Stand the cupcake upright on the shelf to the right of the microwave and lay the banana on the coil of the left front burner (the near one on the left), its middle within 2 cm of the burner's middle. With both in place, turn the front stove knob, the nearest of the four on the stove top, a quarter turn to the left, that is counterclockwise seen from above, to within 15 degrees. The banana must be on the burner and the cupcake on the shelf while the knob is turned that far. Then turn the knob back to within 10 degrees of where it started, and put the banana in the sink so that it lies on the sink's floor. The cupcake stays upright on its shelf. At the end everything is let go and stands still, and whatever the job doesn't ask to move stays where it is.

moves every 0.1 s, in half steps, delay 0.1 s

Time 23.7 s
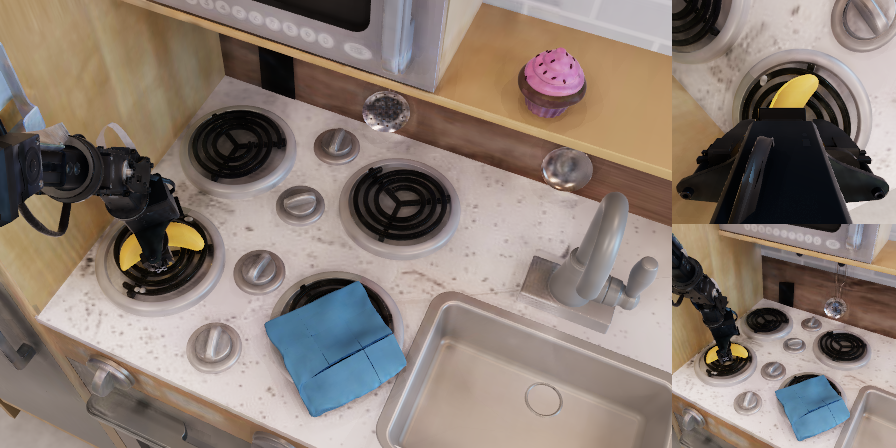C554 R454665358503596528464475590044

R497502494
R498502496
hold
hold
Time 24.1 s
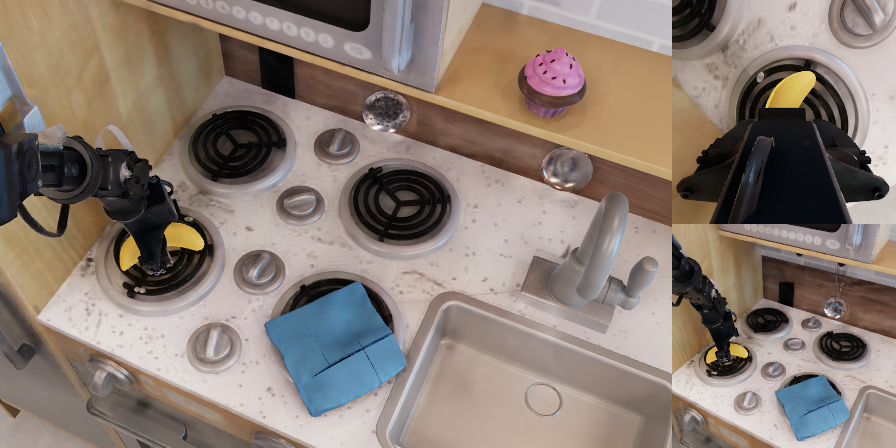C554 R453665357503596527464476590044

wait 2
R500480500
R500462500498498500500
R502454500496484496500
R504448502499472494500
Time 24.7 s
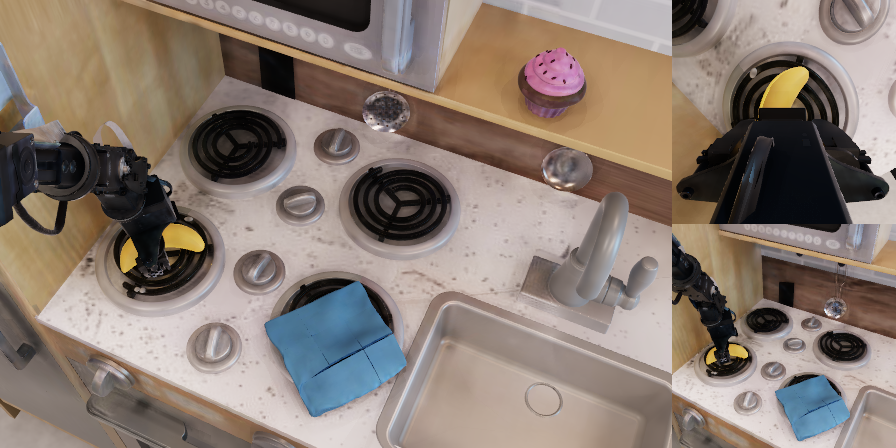C554 R453663355503597522463480591044

R511462491497462492494
R522474478493458491494
R531484466489448491488
R540492457487440491488
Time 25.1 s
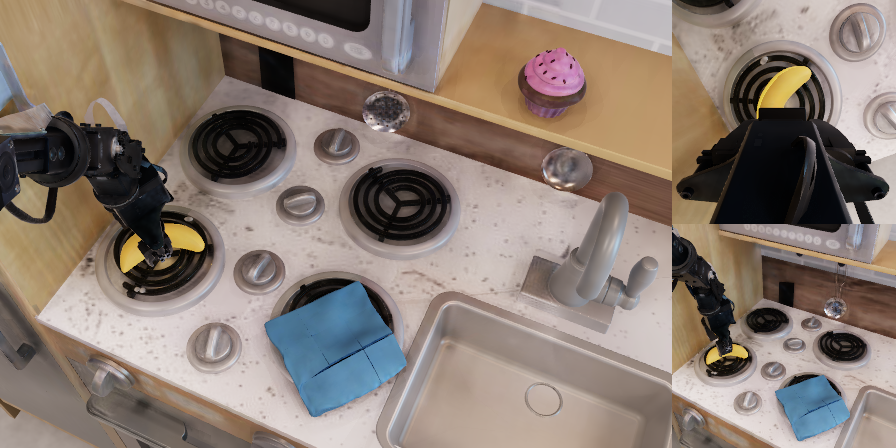C554 R455657352502598517435488575037

R542496455487440491491
R542498455485440493500
R542502455484440497500
R544506452486442499500
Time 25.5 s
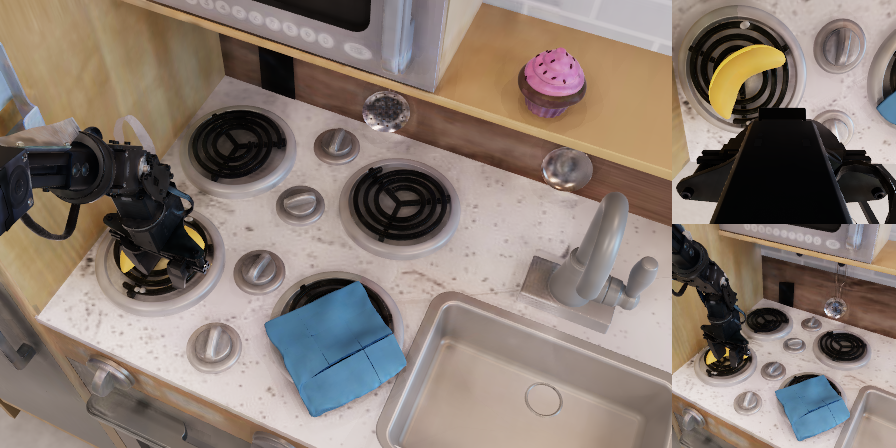C554 R462657343502600507407499537027

R547524448490464501500
R547536448494486501500
R537546463
R524550476500506500500
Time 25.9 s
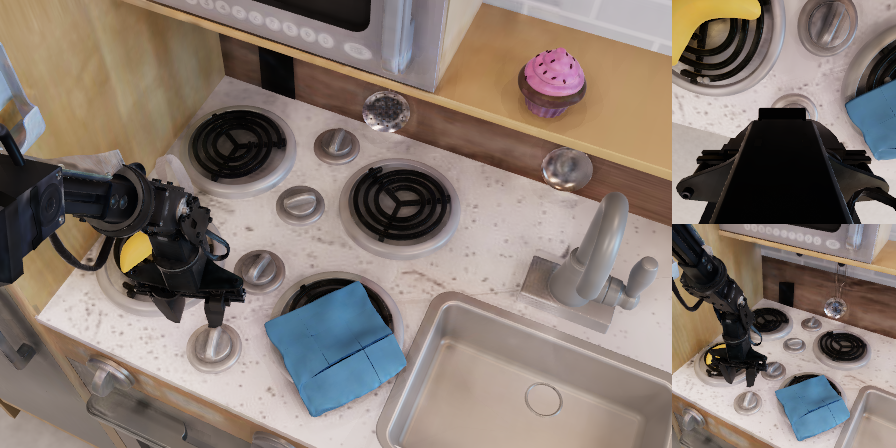C554 R469662334501600501401501514027

R511544489
R506532497
R504516500
R504506502
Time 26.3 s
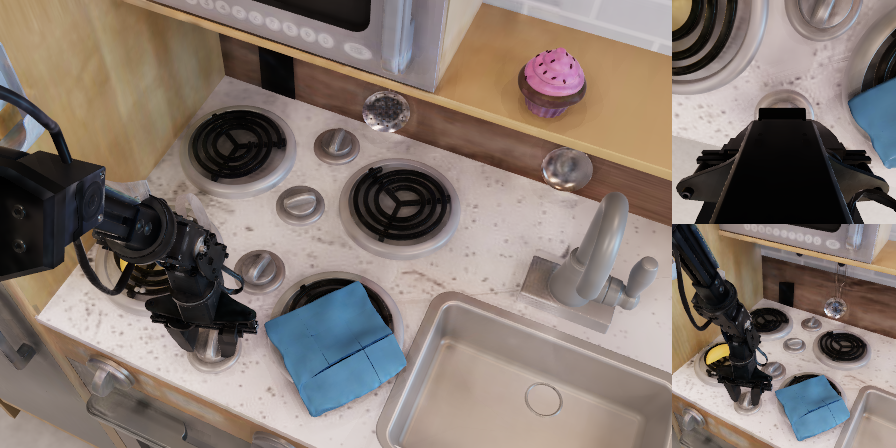C554 R471669331500600499401500515027

R506502504502500498494
R506500504502500498494
R504500504502500500488
R506500504502502500488
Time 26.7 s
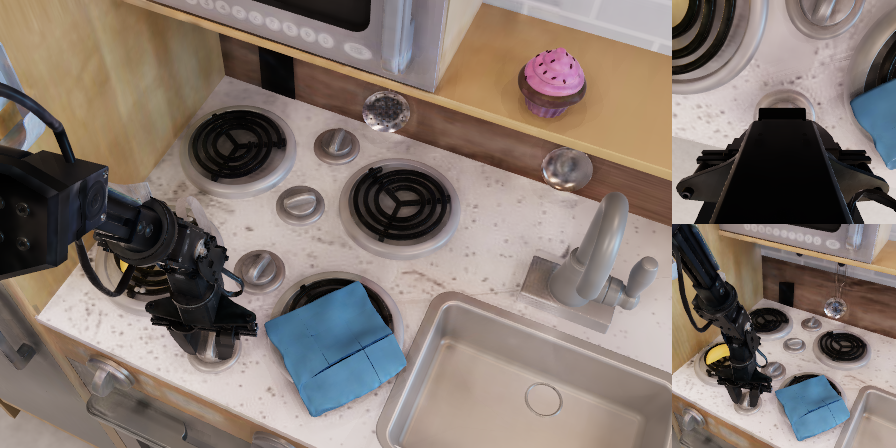C554 R471670331500600499401500515020

R504500502502502500490
R502500502502500500492
R502500500500500500494
R504500502500500500495
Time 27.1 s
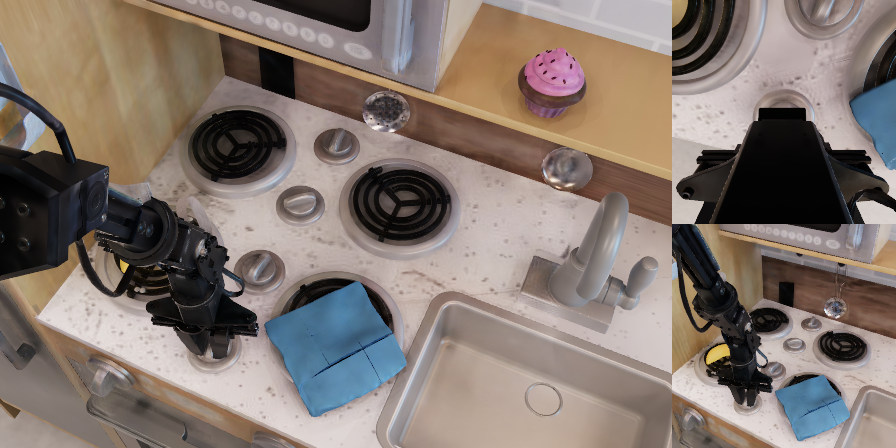C554 R471670331500600499401500516010

R502500500500500500495
R500500498500500500504
hold
hold
hold
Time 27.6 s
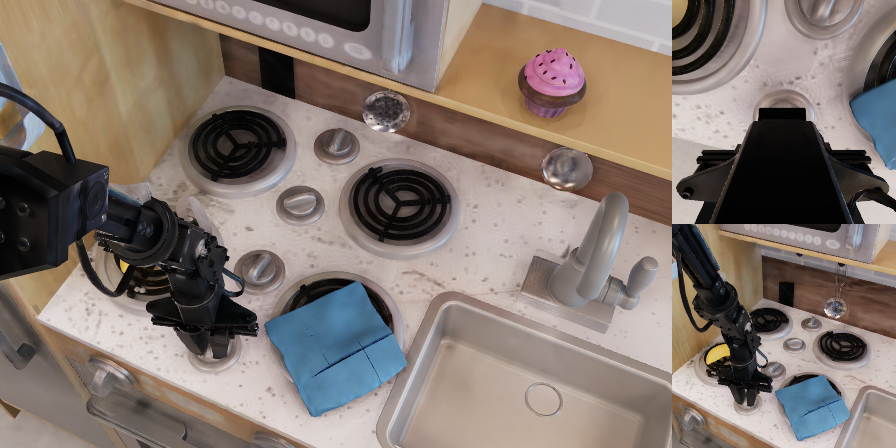C554 R471670331500600499401500516010

R502500502500478500500
R502500502500456500500
R500500500500440500500
R500500498498430500500
R498502500498420500500
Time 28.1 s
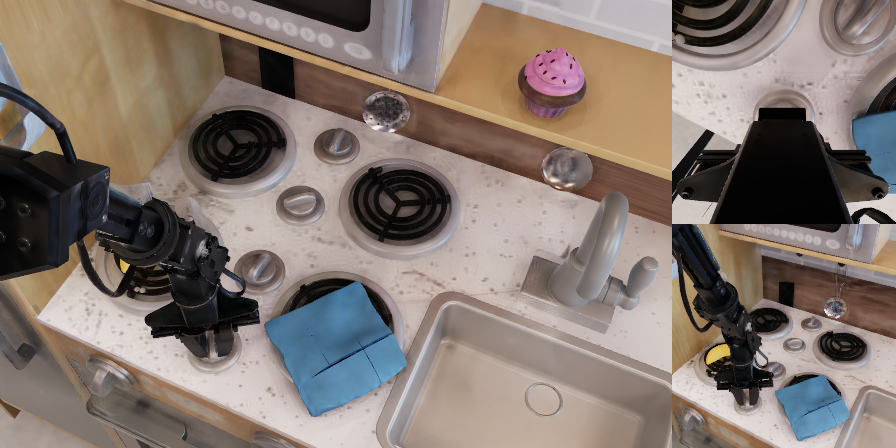C554 R471670332500600498402500480010

R498500504500416500500
R498500502500414500500
R498500502500414500500
R498498504500418500500
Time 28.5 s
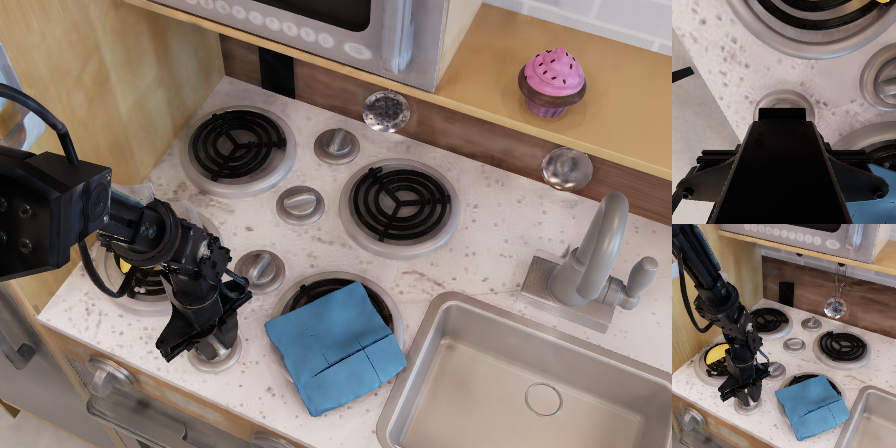C554 R471670333500600498431499427010

R496500502498424500500
R498500502498436500500
R496500502498444502500
R496500500498468502500
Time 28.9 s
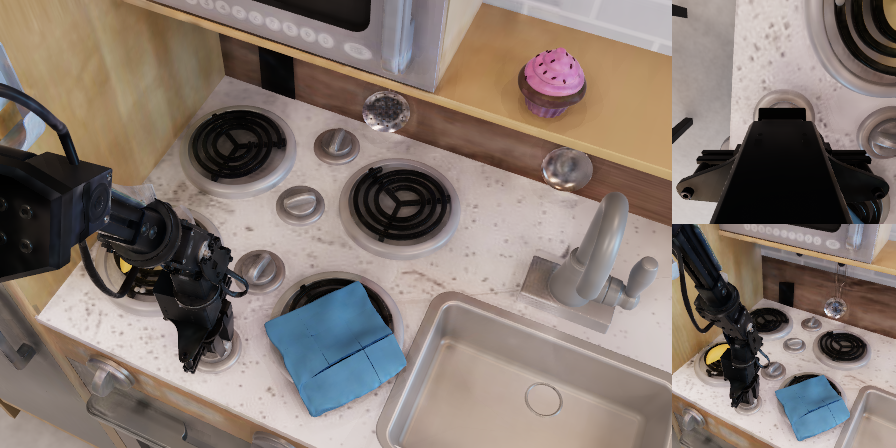C554 R470670333501600498477499403010

R496498500500492500500
R496500498
hold
R496500500
R496500500
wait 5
R498500500500522500500
R500498500500544500500
